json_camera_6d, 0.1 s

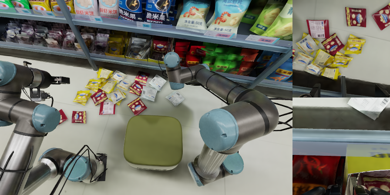R 174 -270 998, 16 -29 94, -98 -17 12, 17. L -427 -76 715, -1 -2 100, -100 3 -1, 88. Camera 1003, -2 -46 -89
{"right": {"position": [0.174, -0.270, 0.998], "rotation": [-0.124, 0.944, 0.307, -0.979, -0.167, 0.117], "gripper": 0.017}, "left": {"position": [-0.427, -0.076, 0.715], "rotation": [0.029, 0.999, 0.023, -1.000, 0.029, -0.011], "gripper": 0.088}}

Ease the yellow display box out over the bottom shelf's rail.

{"right": {"position": [0.175, -0.274, 1.003], "rotation": [-0.125, 0.943, 0.310, -0.979, -0.168, 0.117], "gripper": 0.018}, "left": {"position": [-0.427, -0.076, 0.715], "rotation": [0.029, 0.999, 0.023, -1.000, 0.029, -0.011], "gripper": 0.088}}
